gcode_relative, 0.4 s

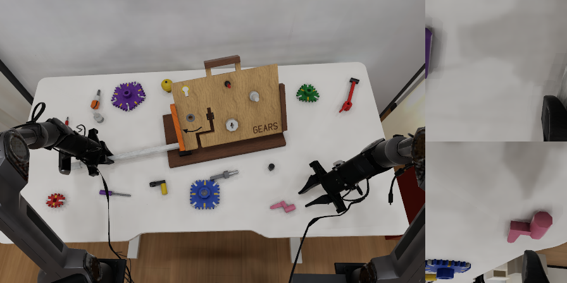R 210 -220 59, -26 61 -75, -92 -39 0, 30. L 334 372 42, 6 -26 -96, 98 20 0, 14. Camera 14 -10 873, 41 6 -91, 2 -100 -6

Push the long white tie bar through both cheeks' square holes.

T1 G91 G1 X0.0 Y0.0 Z0.0 A0.0 B0.0 C0.0 S29.4
T2 G91 G1 X2.1 Y-10.8 Z-0.1 A0.0 B0.0 C0.0 S0.0
